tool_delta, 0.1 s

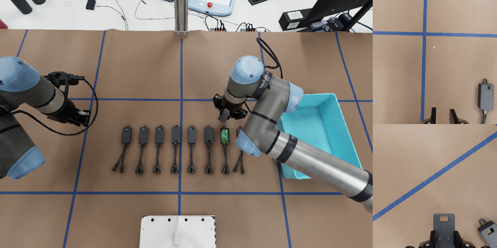R 168 740 312, 0 100 0, 83 0 -56, 34. L -367 665 245, 0 100 0, 100 0 0, 26. Camera 796, 1 94 34, 100 -1 0

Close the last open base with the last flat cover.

R457569503500500452466 L500500500500500500501
